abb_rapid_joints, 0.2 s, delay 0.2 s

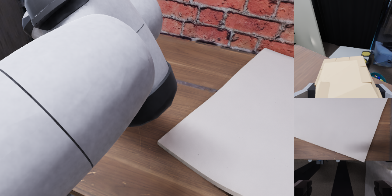R joints 0 -37 1 -159 -1 120 46, 326 -248 301, -2 -3 -100, 1 -100 3, 78. L joints -18 76 56 -89 -6 136 -55, 558 655 45, -36 70 -62, 90 45 -1, 60. Camera 73 54 546, 69 30 -66, 40 -92 0
T_ROB_R: MoveAbsJ [0.4,-37.5,0.9,-159.2,-1.2,120.3,46.0], vmax, fine, tool0;
T_ROB_R: g_MoveTo 77.5;
T_ROB_L: MoveAbsJ [-17.7,76.1,56.1,-89.3,-6.2,135.7,-54.6], vmax, fine, tool0;
T_ROB_L: g_MoveTo 59.5;

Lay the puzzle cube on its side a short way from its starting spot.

T_ROB_L: MoveAbsJ [-18.4,78.9,57.3,-87.8,-5.3,134.5,-57.3], vmax, fine, tool0;
T_ROB_L: g_MoveTo 55.3;
